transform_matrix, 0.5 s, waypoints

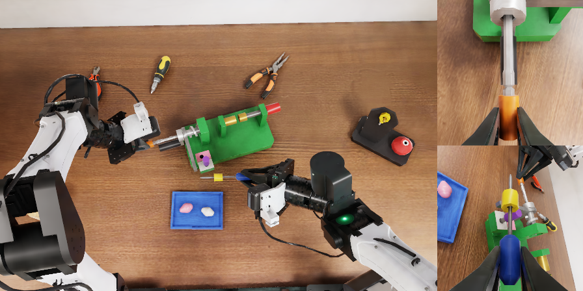R 249 -27 149, 39 84 -38, 71 -1 70, 16. L 353 207 85, 14 -52 -84, -96 -27 2, 14. Camera 39 34 883, 36 0 -93, -2 -100 -1
right matrix: -0.584 0.711 0.392 0.249 0.549 -0.009 0.836 -0.027 0.598 0.703 -0.385 0.149; gripper: 0.016
left matrix: 0.239 -0.962 0.136 0.353 -0.807 -0.274 -0.523 0.207 0.541 0.015 -0.841 0.085; gripper: 0.014

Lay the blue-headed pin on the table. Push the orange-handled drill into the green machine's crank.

right matrix: -0.583 0.713 0.391 0.249 0.550 -0.009 0.835 -0.027 0.599 0.702 -0.386 0.149; gripper: 0.001
left matrix: 0.237 -0.961 0.143 0.359 -0.817 -0.277 -0.505 0.184 0.525 0.003 -0.851 0.089; gripper: 0.000
